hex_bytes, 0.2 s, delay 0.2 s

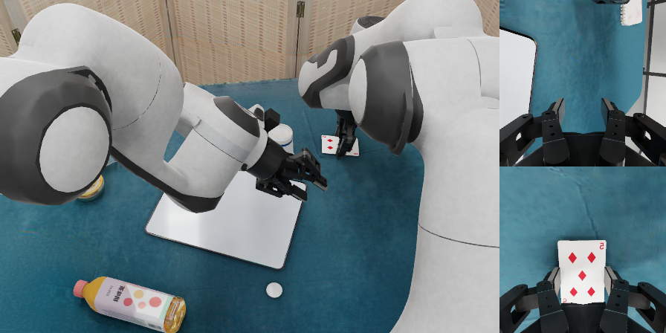R 213 857 777, -5 100 2, -7 1 -100, 51. L 118 776 581, 74 67 -6, 66 -75 -5, 45. Camera 875, 0 77 63, 100 0 0

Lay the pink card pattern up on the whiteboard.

7FB9067E28007437F7E03800800800800800800779
